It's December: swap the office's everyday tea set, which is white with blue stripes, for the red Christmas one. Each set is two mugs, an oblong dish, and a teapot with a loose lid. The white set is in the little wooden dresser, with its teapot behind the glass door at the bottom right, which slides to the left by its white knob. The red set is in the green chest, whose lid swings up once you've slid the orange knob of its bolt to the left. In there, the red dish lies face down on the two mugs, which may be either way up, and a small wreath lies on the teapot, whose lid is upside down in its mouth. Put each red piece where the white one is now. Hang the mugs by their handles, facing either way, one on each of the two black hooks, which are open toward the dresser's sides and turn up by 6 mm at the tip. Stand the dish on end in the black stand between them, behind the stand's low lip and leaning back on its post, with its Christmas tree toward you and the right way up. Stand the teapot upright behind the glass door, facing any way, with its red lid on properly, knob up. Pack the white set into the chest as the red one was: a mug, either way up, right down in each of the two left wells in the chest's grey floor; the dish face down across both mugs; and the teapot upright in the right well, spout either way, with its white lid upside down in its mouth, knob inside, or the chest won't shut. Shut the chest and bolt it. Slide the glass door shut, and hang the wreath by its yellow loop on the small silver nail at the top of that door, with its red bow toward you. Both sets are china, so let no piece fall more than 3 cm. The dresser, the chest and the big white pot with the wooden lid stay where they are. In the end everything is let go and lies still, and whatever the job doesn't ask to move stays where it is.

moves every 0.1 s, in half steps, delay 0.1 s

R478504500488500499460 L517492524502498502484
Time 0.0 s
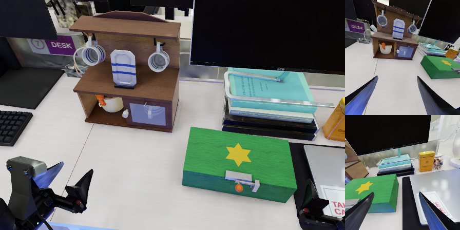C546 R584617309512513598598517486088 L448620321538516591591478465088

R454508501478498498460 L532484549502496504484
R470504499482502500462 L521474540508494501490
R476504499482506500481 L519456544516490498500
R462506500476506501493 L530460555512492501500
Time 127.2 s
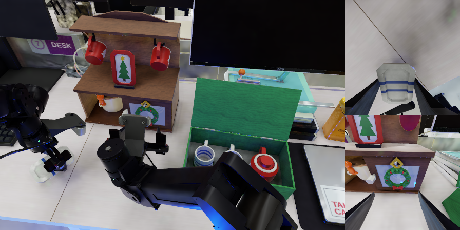C546 R482633364512518598599498488085 L424641337509599507571499430070

R511460471509478507500 L553466486505516473490
R518456462511464507500 L563464485507518469490
R511460475509472507500 L551472488505514473490
R511452477511470509500 L553474486505514473490
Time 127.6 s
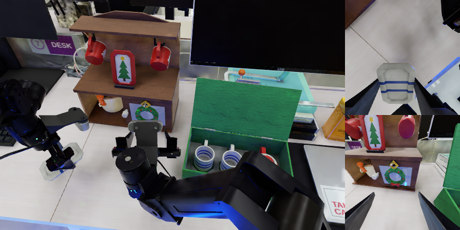C546 R485627358497515599600502503085 L434634335526596510563491423070

R523456467511464505500 L561468483507518469490
R513462474509472505500 L549472487507514473490
R511456475511470507500 L553470486507514471490
R518458462509464505500 L561466483507518469490
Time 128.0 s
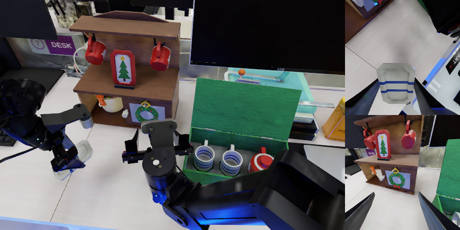C546 R489621352480510597598504520085 L443630333542590511555485418070

R515462472509470505500 L553470488505514473490
R515458472511470507500 L555470486507516471490
R520464462511464505500 L561466483508518467490
R513466470509470505500 L551468488507514473490
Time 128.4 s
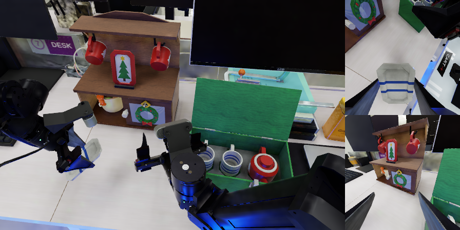C546 R494616346462506592592506538085 L452625330556582510544481412070

R513462470511470507500 L555466490507514471490
R520466460511464505500 L563462487508516467490
R514470466509470505500 L551466488507514471490
R514468466509468505500 L553464488507516469490
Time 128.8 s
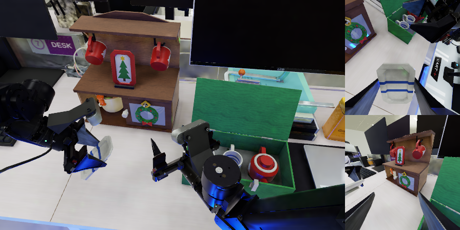C546 R498610340445501584583507555085 L461619328570571508533478408070

R519472458511462505500 L561460487508518467490
R514476466509470505500 L551466488509514471490
R514476464511470505500 L551462488509514469490
R521476455511462505500 L559458485508516465490
